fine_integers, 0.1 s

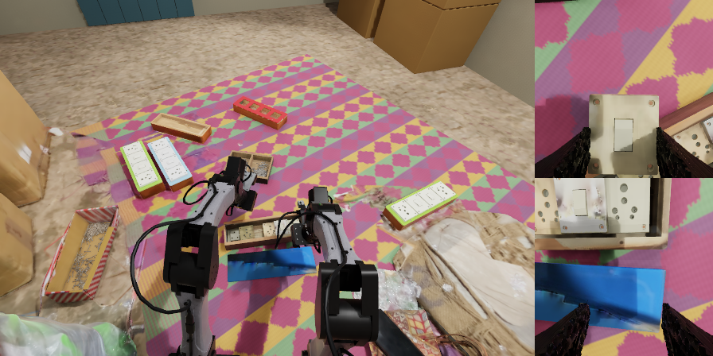R 346 -129 91, 21 14 -97, 15 -98 -11, 59. L 484 69 106, 40 -17 -90, -29 -96 5, 51. Camera -59 -20 881, 65 1 -76, 3 -100 0
34561,-12906,9137,-29875,-2023,-3293,5863,48362,6896,10567,29229,-4168,6565,5094

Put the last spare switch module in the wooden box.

31397,-14121,7491,-29664,-2058,-930,5822,45935,5078,12207,29534,-741,8266,4650
